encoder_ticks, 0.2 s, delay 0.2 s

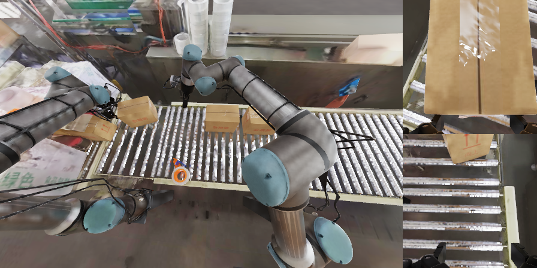R joints 122 -42 48 -104 -77 123, 610 186 158, 0 25 -97, 100 1 0, 88. L joints 102 -75 104 -120 -99 -98, 531 627 120, 5 -15 -99, -94 -34 1, 88. Camera 148 27 740, 39 6 -92, 8 -100 -4
3437,1574,2595,864,1167,3445,88,3204,1197,3229,680,921,930,88

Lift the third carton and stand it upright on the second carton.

3437,1575,2604,855,1167,3445,88,3182,1233,3178,702,920,990,88
